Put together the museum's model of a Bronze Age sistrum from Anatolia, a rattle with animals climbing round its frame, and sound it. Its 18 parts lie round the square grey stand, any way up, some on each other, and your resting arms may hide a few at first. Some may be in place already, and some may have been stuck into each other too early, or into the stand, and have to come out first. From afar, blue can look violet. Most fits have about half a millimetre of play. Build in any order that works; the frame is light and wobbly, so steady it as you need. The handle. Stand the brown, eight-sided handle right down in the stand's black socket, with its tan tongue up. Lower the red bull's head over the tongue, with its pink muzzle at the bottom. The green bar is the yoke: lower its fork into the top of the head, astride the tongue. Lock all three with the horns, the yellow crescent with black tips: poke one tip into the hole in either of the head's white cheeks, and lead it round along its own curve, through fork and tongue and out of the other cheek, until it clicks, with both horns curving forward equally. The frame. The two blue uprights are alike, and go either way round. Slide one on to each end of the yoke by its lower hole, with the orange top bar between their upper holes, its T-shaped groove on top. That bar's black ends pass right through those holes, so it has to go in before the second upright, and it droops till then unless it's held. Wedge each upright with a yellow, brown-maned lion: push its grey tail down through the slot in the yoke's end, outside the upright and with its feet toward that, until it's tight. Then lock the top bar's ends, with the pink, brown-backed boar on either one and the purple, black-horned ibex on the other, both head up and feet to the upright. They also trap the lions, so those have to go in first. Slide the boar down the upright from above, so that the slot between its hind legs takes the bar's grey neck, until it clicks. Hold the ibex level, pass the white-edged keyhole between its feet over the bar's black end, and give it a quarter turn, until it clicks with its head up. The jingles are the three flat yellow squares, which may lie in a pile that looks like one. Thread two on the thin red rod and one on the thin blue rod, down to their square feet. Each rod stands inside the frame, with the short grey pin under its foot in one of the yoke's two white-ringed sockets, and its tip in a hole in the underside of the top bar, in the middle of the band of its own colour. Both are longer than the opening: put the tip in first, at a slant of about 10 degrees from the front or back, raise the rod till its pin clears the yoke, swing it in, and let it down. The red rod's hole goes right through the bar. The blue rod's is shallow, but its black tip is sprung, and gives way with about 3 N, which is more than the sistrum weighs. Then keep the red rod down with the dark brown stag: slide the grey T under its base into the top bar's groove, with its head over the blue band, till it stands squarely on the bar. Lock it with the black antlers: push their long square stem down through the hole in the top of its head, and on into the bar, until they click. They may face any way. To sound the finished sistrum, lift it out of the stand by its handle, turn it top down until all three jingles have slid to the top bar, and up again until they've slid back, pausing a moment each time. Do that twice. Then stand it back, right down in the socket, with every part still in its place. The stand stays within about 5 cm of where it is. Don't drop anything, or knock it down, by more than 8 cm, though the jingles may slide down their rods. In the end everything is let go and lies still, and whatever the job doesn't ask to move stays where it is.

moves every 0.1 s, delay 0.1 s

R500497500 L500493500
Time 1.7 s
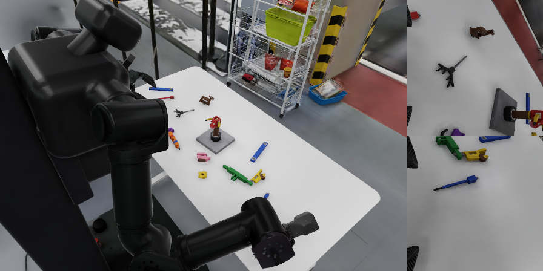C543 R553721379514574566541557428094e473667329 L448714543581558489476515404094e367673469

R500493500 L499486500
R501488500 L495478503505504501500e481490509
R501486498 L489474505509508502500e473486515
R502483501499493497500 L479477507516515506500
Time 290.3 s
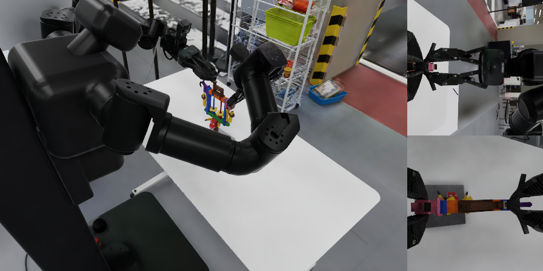C543 R529672474467586538575499567018e534627370 L513655491567525430428502431011e387615533

hold
hold
R499500500500500500520 L500500500
R499500500500500500520
R500500500500500500518 L500499500500499500514
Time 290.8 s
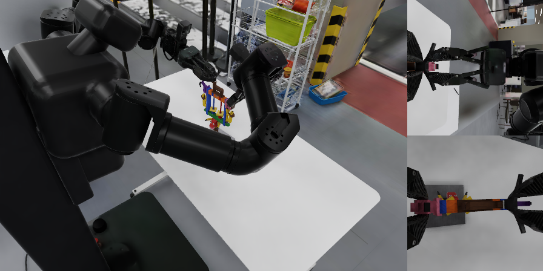C543 R528672474467586538574499567024e534627371 L513656491567526430428501431011e387615533

R502501499500500500507 L500499501500499500512
R502501499 L500499501500500500510
R502501499 L501497502
L501496502
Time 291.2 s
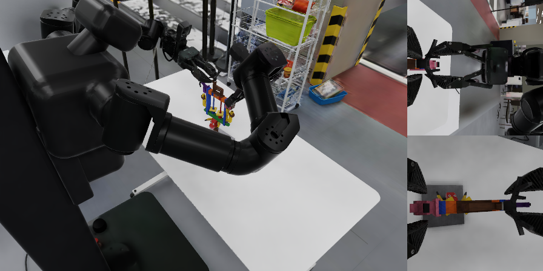C543 R528672474467586538574499567036e534627371 L512656490567526430428501431021e387615533

L501496502
L501497501
L501497501
L501498501
R502494497
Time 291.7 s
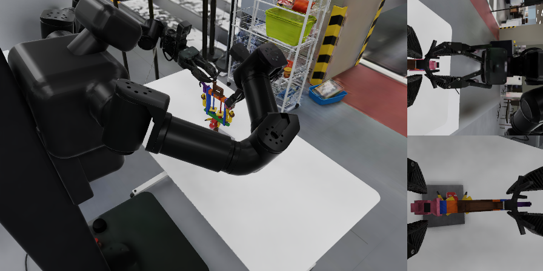C543 R529672474467586538574499567036e534626370 L513656490567526430428501431022e387615533

R504488495
R509479490501501500500 L496498505
R511474486502502500500 L491496509
R512490481509509503507 L484496518
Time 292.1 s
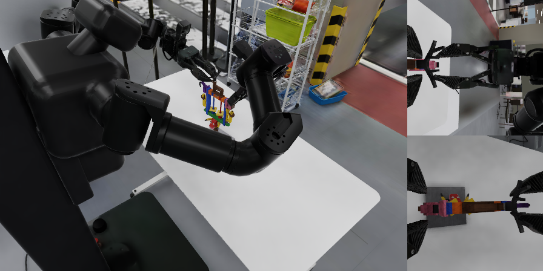C543 R531667470466586539575500566036e533626366 L512655491567526430427501431022e385615532

R509508477515514505507 L478497523
R505528473518518508506 L480515522500498500540
R500534477521520508500 L483533518501498501540
R490546486521520509500 L482556512500499503540
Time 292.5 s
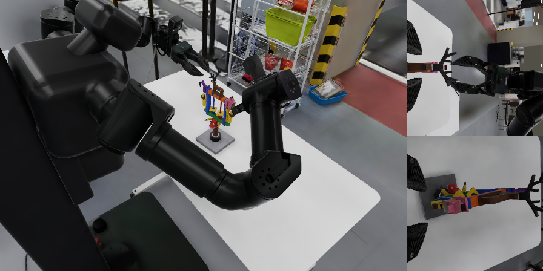C543 R535673462474568569590491543043e523636343 L504659500568526431428502430049e380615532

R482553496520520509500 L484564512500498503540
R472559507518518510500e442547476 L484571509500498504534
R467558516516516509500e439553495 L484570510501498504522e507532493
R466556521515515509500 L483570510501498504510e508536490
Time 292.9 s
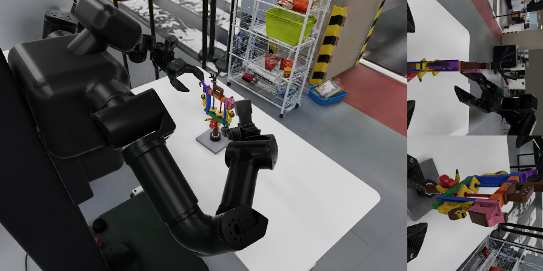C543 R528692464488545588598491518043e504650329 L498681505569528433430502429087e382622530

R467555523514514508500 L485566510500498502500
R473547527510510506500 L486562509500498503500
R479537530507507505500 L486559508500498503500
R492518527504504502500 L489542505
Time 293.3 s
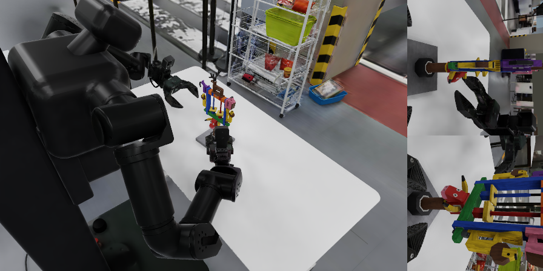C543 R518711475501527596600498500043e485667335 L493705510570530435432501427094e387635526

R495511521 L492530502
R502502512 L496514501
R499501505 L498506499
hold
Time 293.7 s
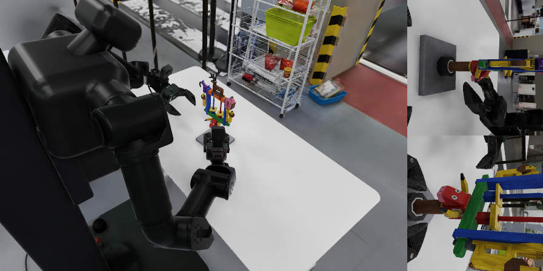C543 R516715481503525597600500497043e482671343 L491714511570531436432500427094e391642523

hold
hold
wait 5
R501501506
R502503512
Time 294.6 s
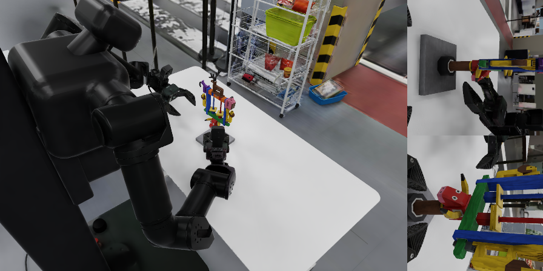C543 R516715482503525597600500497043e482671344 L491715511570531435432500427094e391642523

R501504514
R500505513
R500504510
R500503508
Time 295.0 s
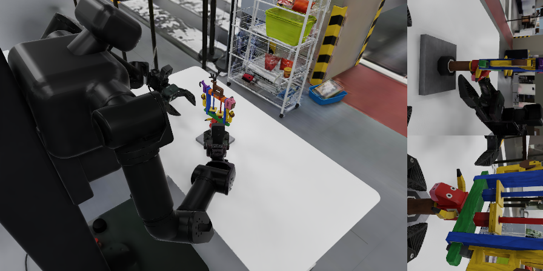C543 R517716487503525597600500497043e483673348 L491715511570531435432500427094e391642523

R500502504
hold
R500500500500499500460
R500500500500499500460
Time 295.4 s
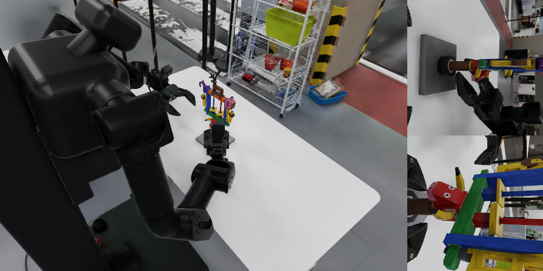C543 R517717489503525597600500497039e483673350 L491715511570531435432500427094e391642523

R501500500500500500466
R501500500500500500479
R500500500500500500479
R500500500500500500479
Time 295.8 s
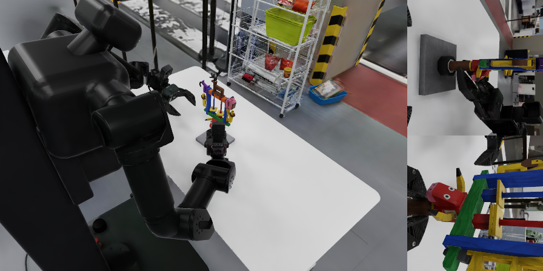C543 R517717489502525597600500498021e483673350 L491715511570531435432500427094e391642523

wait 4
R500496500
R500492500
R500485500
R500479500
R501476500
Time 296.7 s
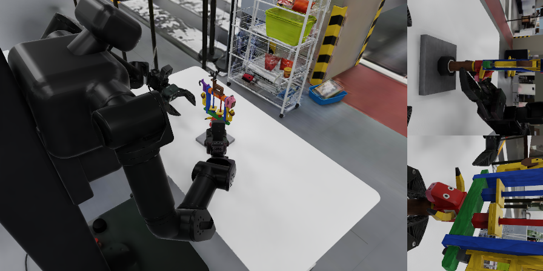C543 R516714489502526596600500498022e484672349 L491715511570531435432500427094e391642523

R501476501
R501480501
R501484501
R500491500
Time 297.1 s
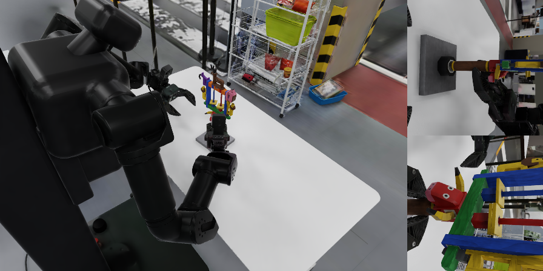C543 R517707489502526596600500498022e485671347 L491715511570531435432500427094e391642523

R501494500
R501496500
R501496501
R500496501
R500496501
R501497501
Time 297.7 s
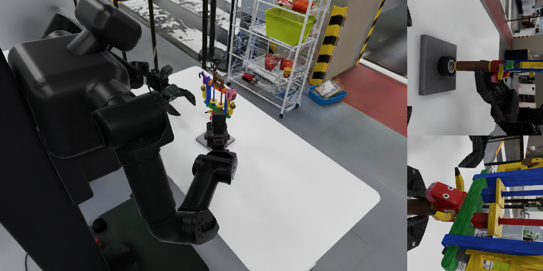C543 R517706489502526597600499498022e485671346 L491715511570531435432500427094e391642523

hold
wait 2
R499493500500500495490
R499486499500500491490
R495472497499499480490
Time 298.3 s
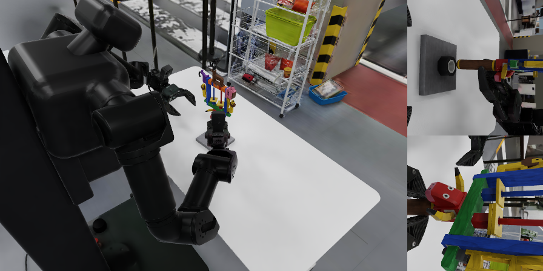C543 R517703489504525597600495497022e486671345 L491715511570531435432500427094e391642523

R493462496499499471490
R490453498500499464490
R491454498499499460490
R490453498499498457490
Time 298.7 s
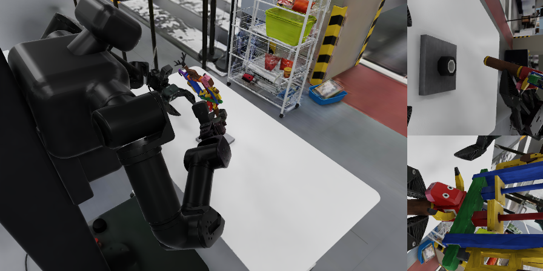C543 R517688487516523596587451498022e490667340 L491715511570531435432500427094e391642523

R491454498500498455490
R490458498500499456490e513492498
R490462498499499458490e511494500
R490464498498499458490
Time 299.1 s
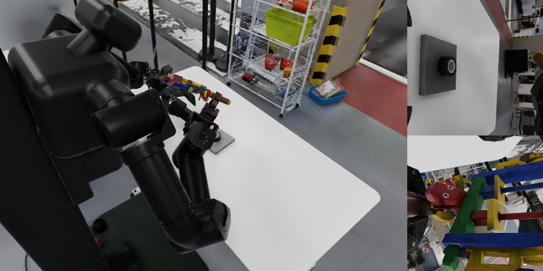C543 R515669486527510596538408499022e497662338 L491715511570531435432500427094e391642523

R493464497499500456490
R493469497499499457490
R495475498498500458490
R498478498498500456490
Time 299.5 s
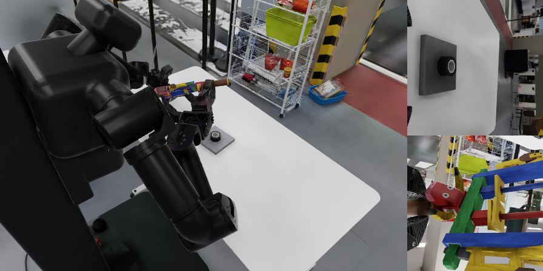C543 R512654485528494596475403501022e503659339 L491715511570531435432500427094e391642523

R497479499499500455490
R499485499499500456490
R499489499499500457490
R501492499499501462490
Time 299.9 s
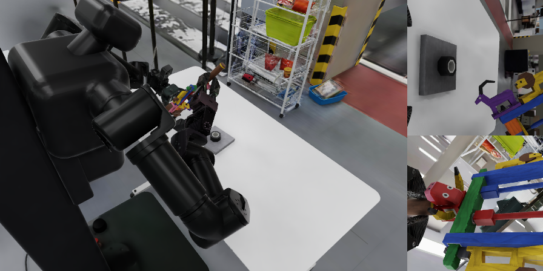C543 R510645485518480596421439502022e509654339 L491715511570531435432500427094e391642523

R501493499499501467490
R501496499499500477490
R502498499499500486490
R501498500500500493490
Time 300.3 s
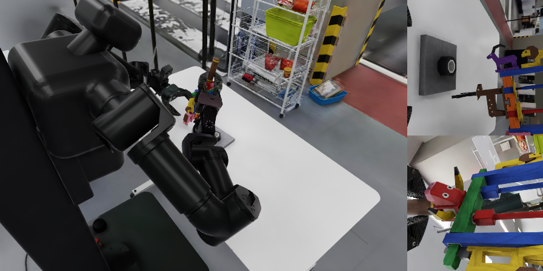C543 R510643484509476597403475503022e513650338 L491715511570531435432500427094e391642523

R502498500
hold
hold
hold
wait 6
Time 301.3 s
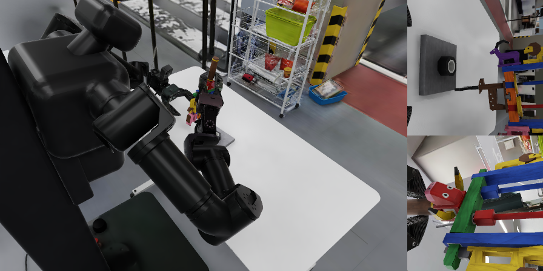C543 R510642484508475597402479503022e513649338 L491715511570531435432500427094e391642523

R500501500500500505490
R501502500500500509490
R499505500501500520490
R499507500501500529490
R498511501501500538490
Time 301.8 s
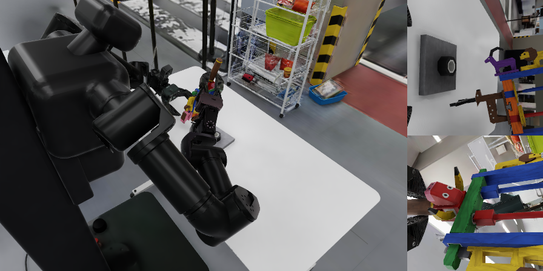C543 R512643484514477596409460503022e511651338 L491715511570531435432500427094e391642523

R499514501501500544490
R497518501501499545490
R499520501501499543490
R499523502501499543490
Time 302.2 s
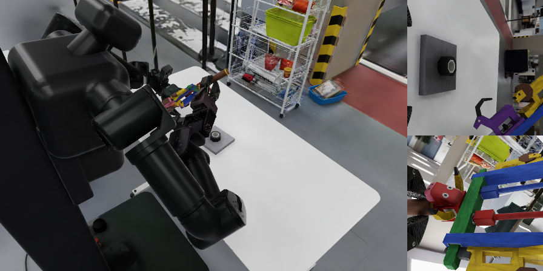C543 R512651485526488596450413503022e506656339 L491715511570531435432500427094e391642523

R500526502502500545490
R500529502502500544490
R500531502502499543490
R502534503502499543490
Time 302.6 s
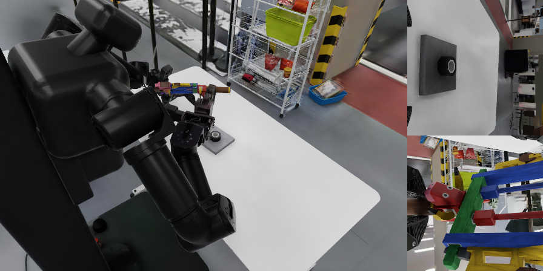C543 R513664486528505596514401501022e500661339 L491715511570531435432500427094e391642523

R502535503501500544490e479512499
R504538503501500543490e477513501
R504539503502501543490
R507544502501501543490
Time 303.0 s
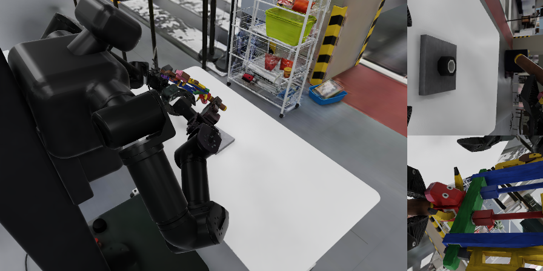C543 R514679487520519596571429499022e493665339 L491715511570531435432500427094e391642523

R504546503501500544490
R506545503501501538490
R506542503501501533490
R503531502501500523490
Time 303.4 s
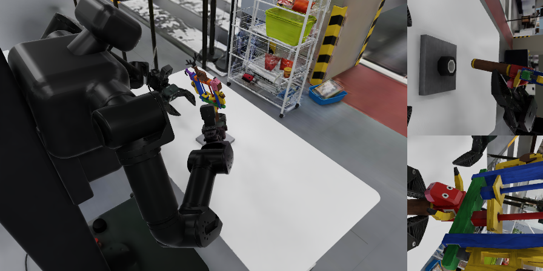C543 R516698488506526596598482498022e487669343 L491715511570531435432500427094e391642523

R503520501501500514490
R500506502501500506490
R499499502
R498496502
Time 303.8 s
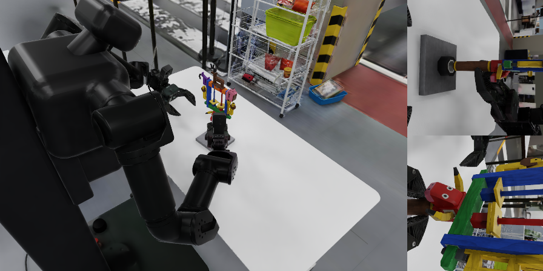C543 R517706488502527596600499498022e485671346 L491715511570531435432500427094e391642523

R498496502
R498496502
R498496502
R498497502
R498498501
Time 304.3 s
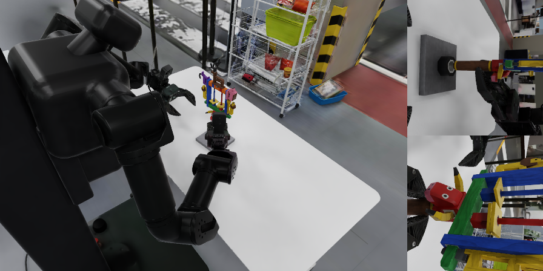C543 R517706489503526596600499498022e485671346 L491715511570531435432500427094e391642523

R498499501
R499499500
hold
hold
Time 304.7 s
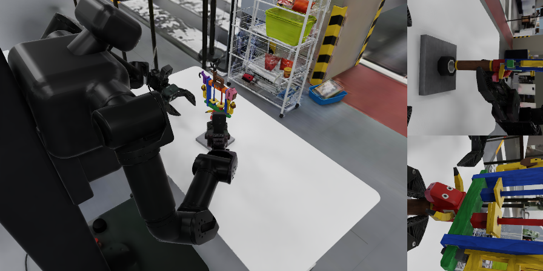C543 R517705489502526597600499498022e485671346 L491715511570531435432500427094e391642523

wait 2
R499494499500500496490
R498487499500500491490
R497473498500500480490
R495462497499500471490
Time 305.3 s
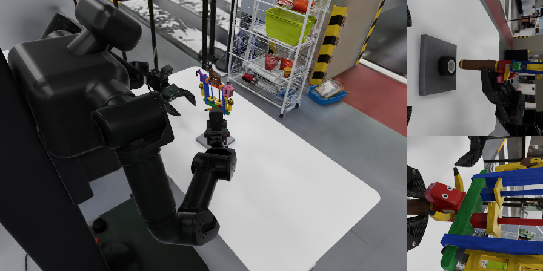C543 R517701488506526597599488497022e486670345 L491715511570531435432500427094e391642523

R493454497500499464490
R492452497500499460490
R493453497499499457490
R492453498499499456490
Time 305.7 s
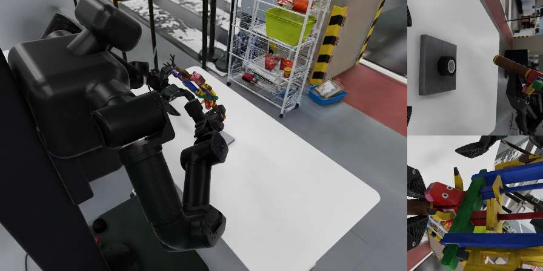C543 R516683487519521596578438498022e491666339 L491715511570531435432500427094e391642523

R493457498500499456490e514492499
R492460498500499457490
R494464497499500457490
R494462498499500456490
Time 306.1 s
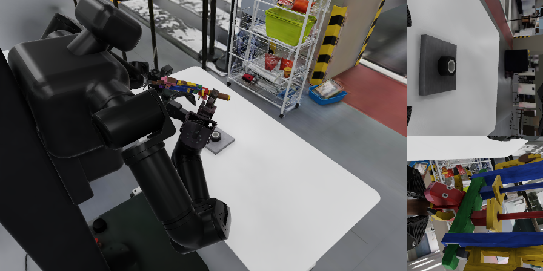C543 R514665486527507596523403500022e498662338 L491715511570531435432500427094e391642523

R495468498499500457490
R497472498500500458490
R498477498499501456490
R499478498499501455490
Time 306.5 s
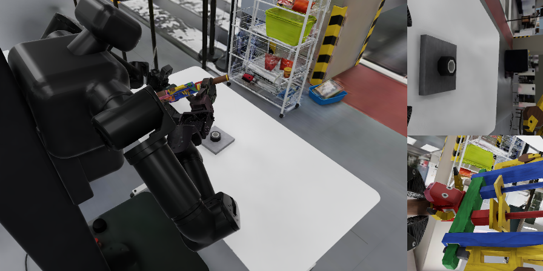C543 R511651485526490596459409501022e504658339 L491715511570531435432500427094e391642523

R500483499499500456490
R501487499499501457490
R502490499499501462490
R502492499499500467490
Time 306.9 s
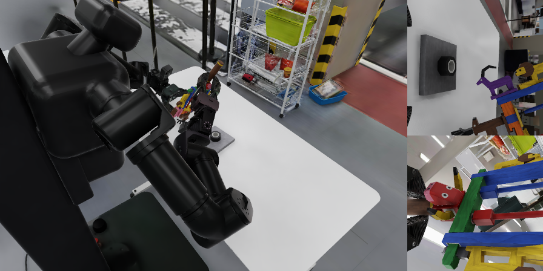C543 R510644484515478596413451503022e510653338 L491715511570531435432500427094e391642523

R502493499500500477490
R502494499501500486490
R502496500501500493490
R503498500
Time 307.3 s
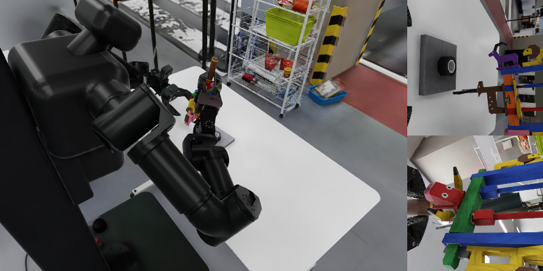C543 R510643484508476597402478503022e513650338 L491715511570531435432500427094e391642523

R502497500
R502497500
R502497499
R502497499
R501497500
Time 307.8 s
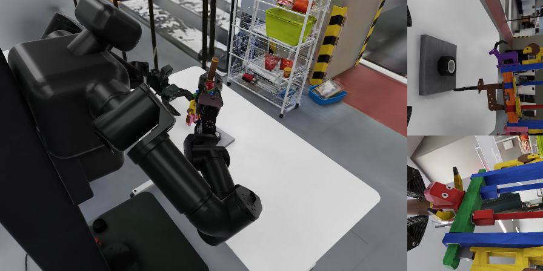C543 R510643484508476597402479503022e513649338 L491715511570531435432500427094e391642523

hold
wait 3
R500501500500500505490
R501502500500500510490
R500505500501500520490
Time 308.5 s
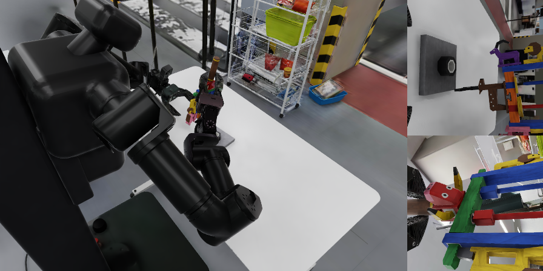C543 R511643484509476597403475503022e512650338 L491715511570531435432500427094e391642523

R499507500501500529490
R498511500500500538490
R499513500501499543490
R498517501501499544490
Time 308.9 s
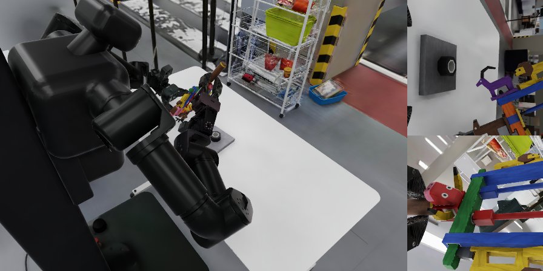C543 R512646485520481596425434503022e509654338 L491715511570531435432500427094e391642523

R499520502501500543490
R499524502501500544490
R500526502502499545490
R501529502502500544490
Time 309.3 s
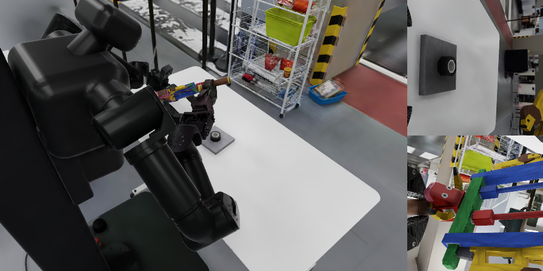C543 R513656485528496596481402502022e503659339 L491715511570531435432500427094e391642523

R502531502501500542490
R502534502502500543490
R503535502502500544490e480510498
R504539502501500543490
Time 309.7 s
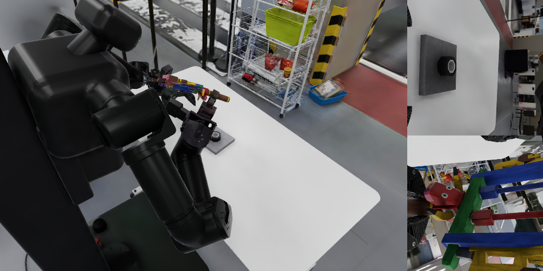C543 R514671486525512596545411500022e497663339 L491715511570531435432500427094e391642523

R506540502501500542490
R506543502501500543490
R506546503501501544490
R506545503501501538490
